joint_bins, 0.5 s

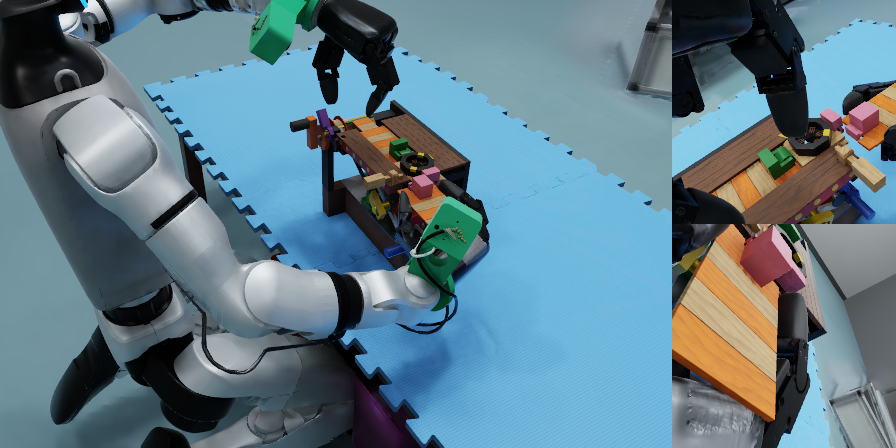R joints -20 -39 26 39 66 -6 21, 353 -170 177, 11 94 33, 99 -11 0, 48, tips 3 57 128, 0 114 121, -42 46 51. L joints -86 36 -70 13 -8 3 -25, 319 -49 256, -12 -9 -99, -36 93 -4, 50, tips -8 -57 130, -9 -116 125, -46 -48 60. Camera -94 -681 655, 41 67 -62, 85 -53 0

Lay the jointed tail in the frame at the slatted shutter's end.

122 131 128 137 127 128 131 0 128 128 128 128 128 128 128 128 128 128 128 128 128 128 128 128 152 128 128 128 128 128 128 128 128 128
